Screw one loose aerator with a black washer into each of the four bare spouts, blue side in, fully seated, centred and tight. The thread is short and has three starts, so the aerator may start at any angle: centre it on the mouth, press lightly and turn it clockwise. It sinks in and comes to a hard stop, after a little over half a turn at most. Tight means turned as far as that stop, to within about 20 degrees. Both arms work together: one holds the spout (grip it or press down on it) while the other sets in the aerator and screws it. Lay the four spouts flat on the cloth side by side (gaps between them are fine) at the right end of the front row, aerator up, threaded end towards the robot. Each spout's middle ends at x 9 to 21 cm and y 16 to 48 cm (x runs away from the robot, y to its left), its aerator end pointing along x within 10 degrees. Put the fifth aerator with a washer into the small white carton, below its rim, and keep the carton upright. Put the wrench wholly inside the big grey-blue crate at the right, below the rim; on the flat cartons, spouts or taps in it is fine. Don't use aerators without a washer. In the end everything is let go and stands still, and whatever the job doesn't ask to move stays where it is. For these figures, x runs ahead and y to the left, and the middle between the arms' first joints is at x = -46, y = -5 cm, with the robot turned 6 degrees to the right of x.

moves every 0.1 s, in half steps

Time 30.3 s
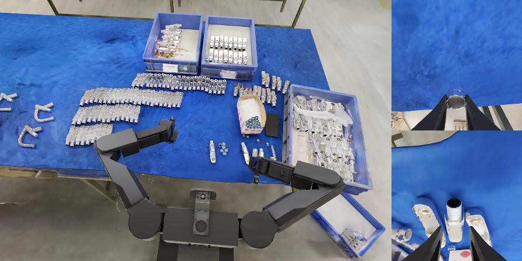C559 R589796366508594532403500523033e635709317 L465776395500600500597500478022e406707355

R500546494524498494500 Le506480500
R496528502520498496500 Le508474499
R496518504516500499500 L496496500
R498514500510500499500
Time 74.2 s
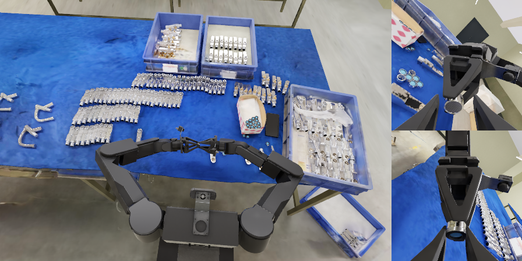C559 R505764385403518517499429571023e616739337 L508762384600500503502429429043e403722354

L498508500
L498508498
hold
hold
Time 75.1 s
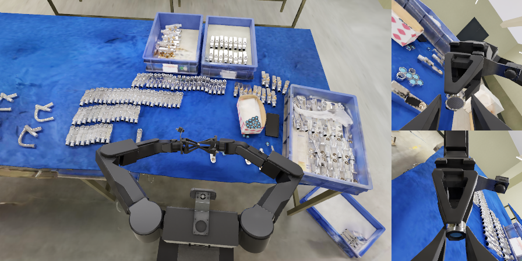C559 R505764385403518517499429571023e616739337 L508763384600500502502429429035e403723354

L498500502500500500488
L500500502500500500488
L500498500500500500488
L500496500500500500488
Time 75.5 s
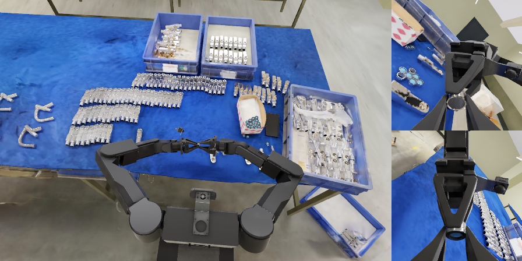C559 R505764385403518516499429571023e616739337 L507763384600500502502429429023e403723354

L500496502500500500488
L500496504500498500494
L500498504500498500494
L500496502500500500494
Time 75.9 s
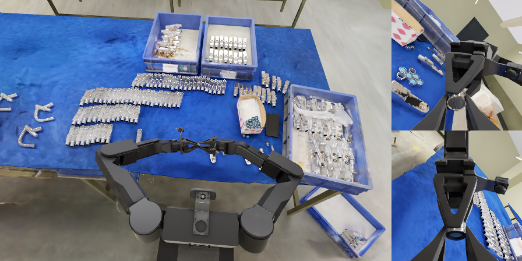C559 R505764385403518516499429571023e616739337 L507763384600500502502429429023e403723354

L498498504500500500504
R500500502500500500516 L498498504
R500500502500500500516
R500500500500500500512
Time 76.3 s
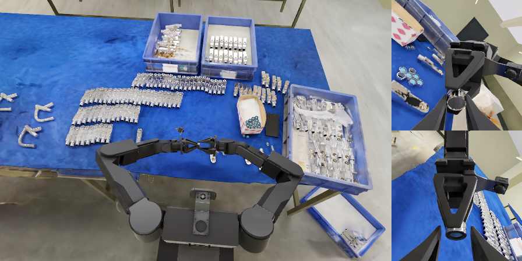C559 R505764385403518516499429571037e617739337 L507763384600500502502429429023e403723354

hold
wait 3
R512500501
R524500500
R552502504494506496500 L490498499
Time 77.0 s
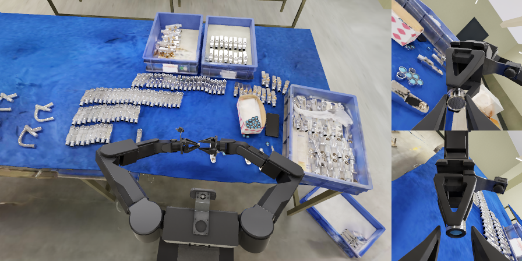C559 R507764384403518516499430572038e618738336 L507763383600500502501429429023e403723354

R577508508487512491500 L478498500
R579510512474524482500 L454502504497496512500
R567512509464534477500 L431506512494490523500
R554508500464530475500 L431498516493486539500
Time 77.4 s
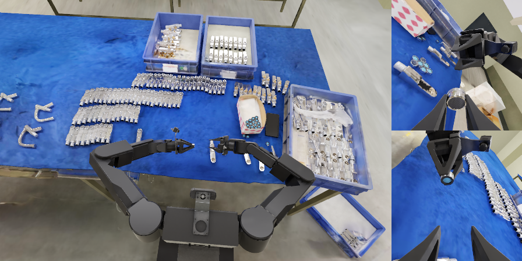C559 R522766388411535529507448585038e625733329 L498767385599514506514426434023e398719350

R556514496462530475500 L451492512488486549500
R560516501462532475500 L462486503488490551500e463444461
R560518501462534475500 L462492501486490551500e467462463
R558520503462534473506 L460494505486486545500
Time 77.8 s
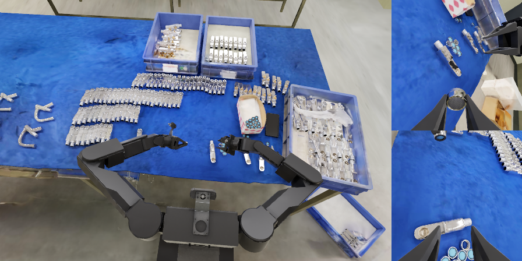C559 R535770389428561535523474594039e629727326 L488769389584552512550432446023e392708344

R556518501462532475506 L462496505488488549500
R558520503462532475507 L465490511490488551500
R563522505462534475500 L465500509488490553500e515474507
R563522509464540477506 L472510506484492553500e524490520
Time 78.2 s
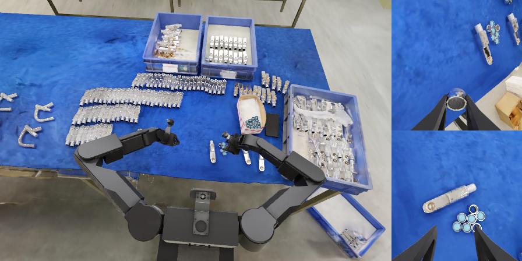C559 R545774388449581528543495590047e629722326 L477771392555582512579453461023e394699344

R565524511468546478500 L477506510486490547500
R565526509470546478505 L471516510486488553500
R563526505470546480500 L464508523490488555500e557476540
R561524507472548482505 L466504527492490549500e551492536
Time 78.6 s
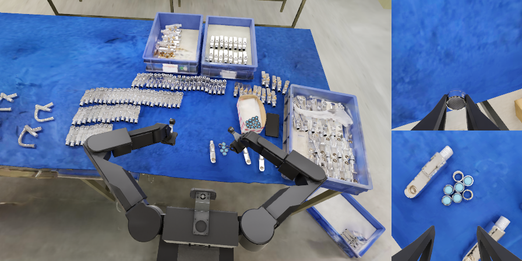C559 R559779390471593522572506570053e629720327 L469774392519598504594483472023e403695350

R561524509474550482500 L474510524491486539500
R561528509474550482500 L481516516492492529500
R553528510474550482500 L487510513496496520500e524510518
R551530510474550480500e472482532 L489498515501496510500e500518506
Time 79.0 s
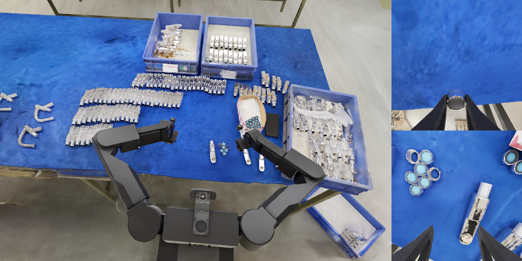C559 R571785390490599510593505536055e627719329 L465776395500600500597500477023e410695355

R551530510474548482500e469478537 L503500508
R539532513485530485500 L498506502
R525538510491516493500 L498502504
R512536501496506496500 L496502504
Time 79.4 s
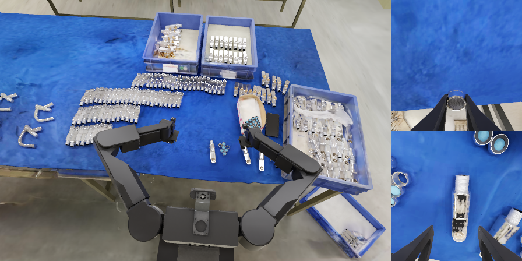C559 R578788393499600502598501518055e623717333 L466776395500600499597500477023e410696355

R504528502 L496502504
R502524496e493494509 L496502504
R500516496e493490509 L496502504e494514500
R504508498 L496502504e494512500
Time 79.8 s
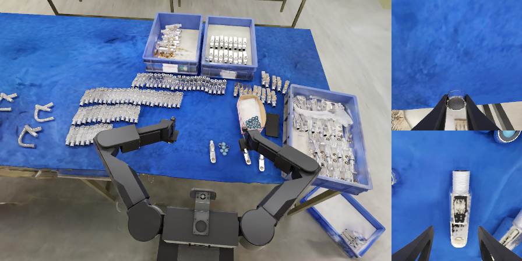C559 R578794390500600498599501517055e622717334 L466776395499600499597500477023e410696355

R499494508 L500504504
R498498506 L496502504
R498500504 L496500504
R498500504 L496500504
R498500504 L496500504
R498500504 L496500504
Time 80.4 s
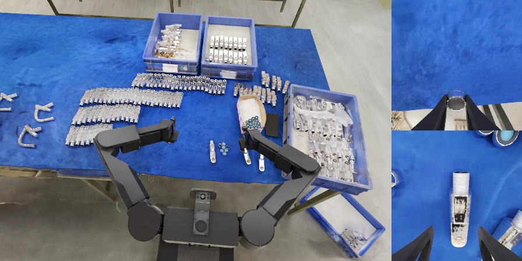C559 R578793391500600499599501517055e622717334 L466776395500600499597500477023e410697355

L496500504
L496500504
hold
hold
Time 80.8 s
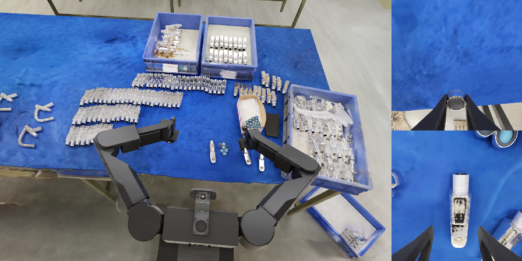C559 R578793391500600499599500517055e622717335 L466776395500600499597500477023e410697355

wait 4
R502518500
R504534498
R508544495
R507552489
